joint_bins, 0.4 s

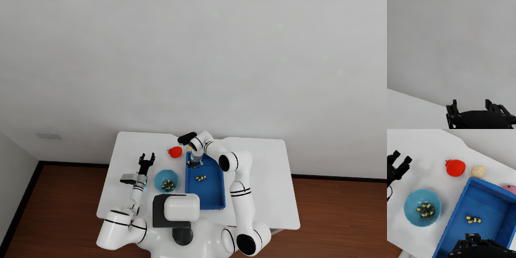R joints 118 86 -19 60 -27 49 13, 386 -8 258, 9 7 -99, 52 -86 -2, 14. L joints -14 -120 118 19 -33 60 -27, 473 277 153, 100 -7 -6, -4 -93 36, 62. Camera -112 -36 1417, 53 4 -84, 8 -100 1

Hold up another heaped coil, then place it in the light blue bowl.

132 129 133 111 135 151 127 0 128 128 128 128 128 128 128 255
